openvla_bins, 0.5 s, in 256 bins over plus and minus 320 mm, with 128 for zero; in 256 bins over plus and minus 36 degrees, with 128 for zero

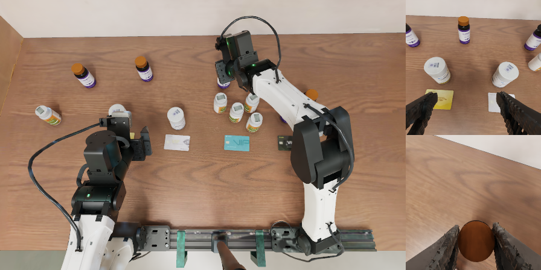R 73 -233 800, -25 -33 91, 92 -37 12, 39. L -198 -11 658, 2 -58 82, 100 0 -2, 70. Camera 788, -2 -33 -94

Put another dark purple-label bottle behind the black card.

152 133 91 129 127 125 0 128 128 128 128 128 128 189
